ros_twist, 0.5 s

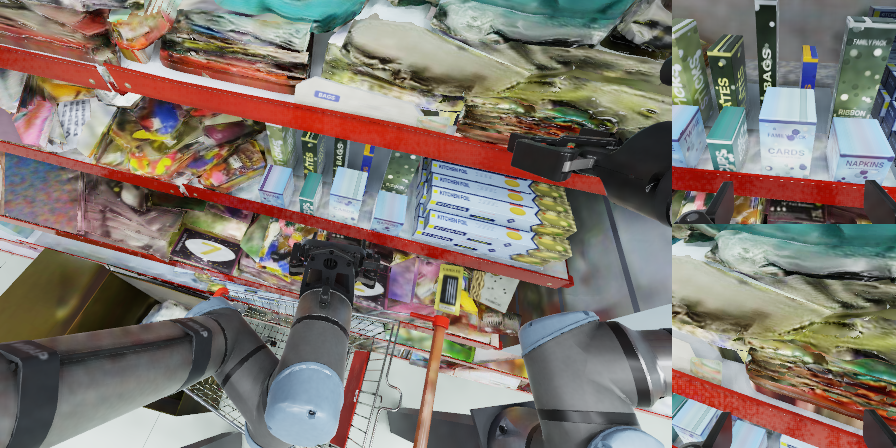R 372 -307 412, 84 0 -54, 2 -100 2, 88. L 383 -73 162, 86 -25 -45, -27 -96 2, 87. Camera 130 -12 655, 50 -10 -86, -11 -99 5

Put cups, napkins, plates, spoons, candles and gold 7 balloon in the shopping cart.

right_twist: {linear: {x: 0.000, y: 0.000, z: 0.000}, angular: {x: 0.00, y: 0.00, z: 0.00}}
right_gripper: {position: 0.088}
left_twist: {linear: {x: 0.042, y: -0.127, z: -0.103}, angular: {x: -0.01, y: -0.14, z: -0.07}}
left_gripper: {position: 0.087}
